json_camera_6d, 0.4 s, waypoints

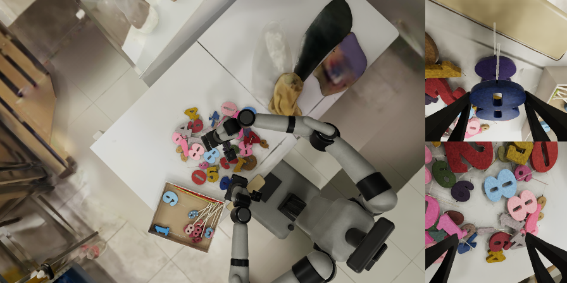R 14 -5 1243, -18 19 96, -87 43 -25, 89. L 88 201 1287, -18 0 98, -34 94 -6, 66. Camera 1366, 0 -6 -100
{"right": {"position": [0.014, -0.005, 1.243], "rotation": [0.462, 0.882, -0.093, -0.869, 0.429, -0.247], "gripper": 0.089}, "left": {"position": [0.088, 0.201, 1.287], "rotation": [0.924, 0.342, 0.169, -0.338, 0.940, -0.057], "gripper": 0.066}}

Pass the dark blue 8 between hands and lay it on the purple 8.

{"right": {"position": [0.003, 0.034, 1.270], "rotation": [0.339, 0.936, -0.096, -0.937, 0.326, -0.128], "gripper": 0.090}, "left": {"position": [0.089, 0.200, 1.326], "rotation": [0.922, 0.346, 0.172, -0.339, 0.938, -0.069], "gripper": 0.025}}
